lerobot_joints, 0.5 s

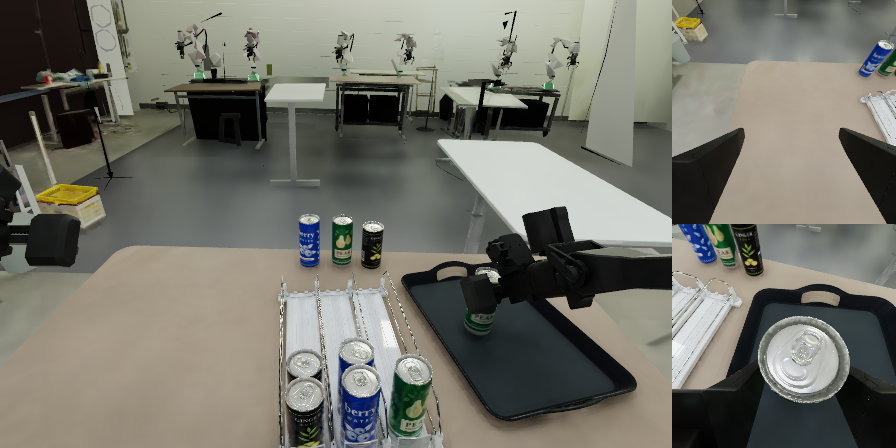R joints 12 105 71 -8 -6 -5, 485 -286 109, 70 26 -67, 35 -94 0, 48. L joints 0 69 73 -45 0 -1, 348 412 273, 76 1 -65, 1 -100 0, 86. Camera -91 12 552, 88 -1 -47, 0 -100 2
{"right_j1.pos": 12.3, "right_j2.pos": 104.8, "right_j3.pos": 70.6, "right_j4.pos": -8.1, "right_j5.pos": -5.8, "right_j6.pos": -5.2, "right_grip.pos": 55, "left_j1.pos": 0.2, "left_j2.pos": 68.8, "left_j3.pos": 73.2, "left_j4.pos": -44.6, "left_j5.pos": -0.2, "left_j6.pos": -0.7, "left_grip.pos": 100}

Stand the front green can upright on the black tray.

{"right_j1.pos": 12.2, "right_j2.pos": 105.5, "right_j3.pos": 69.8, "right_j4.pos": -6.4, "right_j5.pos": -5.9, "right_j6.pos": -5.2, "right_grip.pos": 6, "left_j1.pos": 0.2, "left_j2.pos": 68.8, "left_j3.pos": 73.2, "left_j4.pos": -44.6, "left_j5.pos": -0.2, "left_j6.pos": -0.7, "left_grip.pos": 100}
